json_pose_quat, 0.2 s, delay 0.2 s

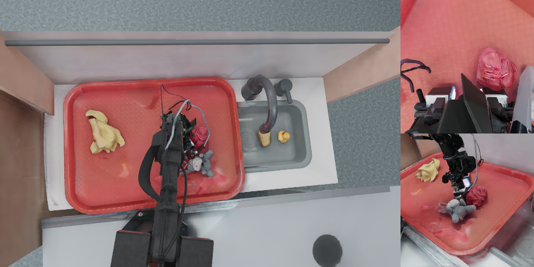R 250 -56 82, 10 -15 -98, -79 -61 1, 33. Camera 153 2 760, 14 -16 -98, -1 -99 16
{"arm": {"position": [0.250, -0.056, 0.082], "rotation": [0.043, 0.893, -0.441, 0.079], "gripper": 0.033}}

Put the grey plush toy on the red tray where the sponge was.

{"arm": {"position": [0.238, -0.047, 0.105], "rotation": [0.040, 0.888, -0.451, 0.078]}}
